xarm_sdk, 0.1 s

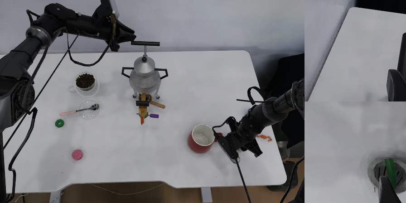R 260 -315 71, 4 -11 -99, 87 50 -2, 23. L 535 42 318, 23 -83 -50, -96 -27 1, 9. Camera -1 0 850, 49 -2 -87, -4 -100 1
right.set_servo_cartesian([260.0, -314.8, 71.4, -178.9, 6.7, 120.0])
right.set_gripper_position(196)
left.set_servo_cartesian([535.1, 41.7, 318.3, 178.9, -59.9, -73.5])
left.set_gripper_position(79)

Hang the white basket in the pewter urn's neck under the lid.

right.set_servo_cartesian([260.6, -316.0, 57.7, -179.0, 6.8, 120.3])
right.set_gripper_position(191)
left.set_servo_cartesian([535.2, 41.9, 318.2, 179.0, -59.9, -73.5])
left.set_gripper_position(82)
